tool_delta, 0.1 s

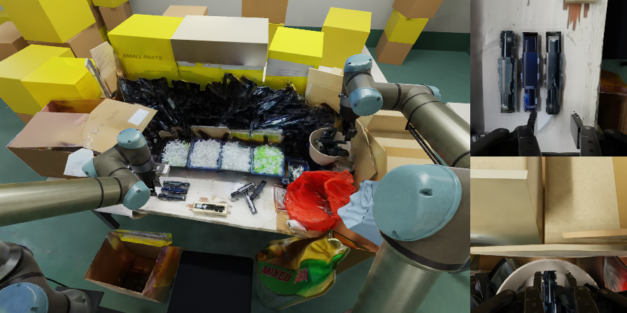R 449 632 636, 26 97 -2, -10 0 -99, 29. L -332 804 490, -1 100 0, -10 0 -100, 42. Camera 864, 0 77 64, 100 0 0

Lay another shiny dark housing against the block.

R501500488500500500499 L500500500500500500499
